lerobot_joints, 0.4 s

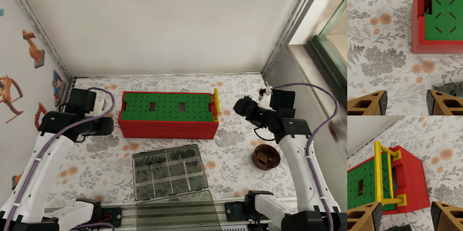R joints -5 64 62 -41 -22 29, 324 -274 246, 71 30 -64, -18 -80 -57, 49. L joints -13 70 77 -68 -5 -7, 278 253 237, 48 -6 -87, -7 -100 3, 40. Camera -102 16 879, 54 -3 -84, -5 -100 1
{"right_j1.pos": -5.2, "right_j2.pos": 64.0, "right_j3.pos": 62.4, "right_j4.pos": -41.2, "right_j5.pos": -21.7, "right_j6.pos": 29.4, "right_grip.pos": 53, "left_j1.pos": -12.9, "left_j2.pos": 70.0, "left_j3.pos": 77.1, "left_j4.pos": -68.0, "left_j5.pos": -4.5, "left_j6.pos": -7.4, "left_grip.pos": 43}

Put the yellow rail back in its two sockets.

{"right_j1.pos": 1.0, "right_j2.pos": 68.9, "right_j3.pos": 74.6, "right_j4.pos": -59.1, "right_j5.pos": -7.0, "right_j6.pos": 14.8, "right_grip.pos": 54, "left_j1.pos": -11.5, "left_j2.pos": 67.5, "left_j3.pos": 75.9, "left_j4.pos": -69.4, "left_j5.pos": -6.7, "left_j6.pos": -8.3, "left_grip.pos": 43}
